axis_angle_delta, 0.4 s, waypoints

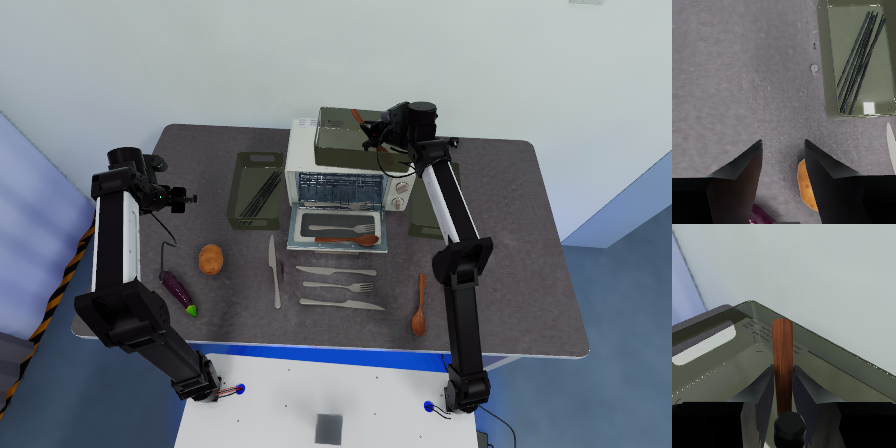R 629 -56 274, 63 71 -30, 72 -68 -12, 14. L 398 418 205, 47 -1 -88, 0 -100 0, 34. Camera -90 8 939, 52 0 -85, 4 -100 2

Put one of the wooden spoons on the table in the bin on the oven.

right position: 0.0 0.2 -0.1; rotation: -0.13 -0.58 0.80 1.2; gripper: 3.7
left position: 0.0 0.1 0.0; rotation: 0.98 0.11 0.17 0.5; gripper: 3.5
